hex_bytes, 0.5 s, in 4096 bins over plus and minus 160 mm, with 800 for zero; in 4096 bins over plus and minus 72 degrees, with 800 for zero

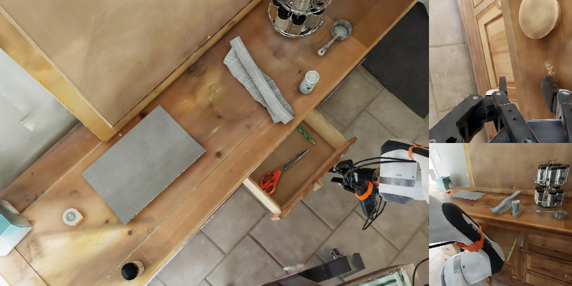R 427 1378 220, -64 73 23, -42 -59 69, 42. Camera 1160, 0 97 24, 100 0 0

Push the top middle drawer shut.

7FECA8B6D7F78037F6855
